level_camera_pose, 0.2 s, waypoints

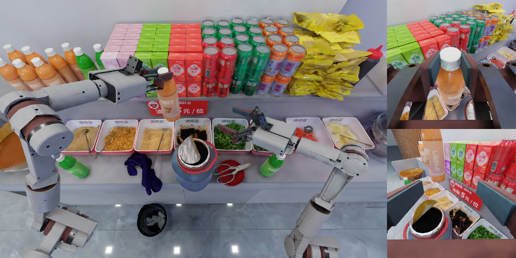R 98 440 328, -76 26 60, 62 2 78, 78. L -88 330 401, 51 43 74, 83 -1 -56, 28. Base. Camera 882, -1 84 54, 100 1 0
R524610332424526560562502578078 L478583350551543574583499444028 B500500500

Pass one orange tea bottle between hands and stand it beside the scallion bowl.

R519607333424526560562502578078 L483582348551543574583499444000
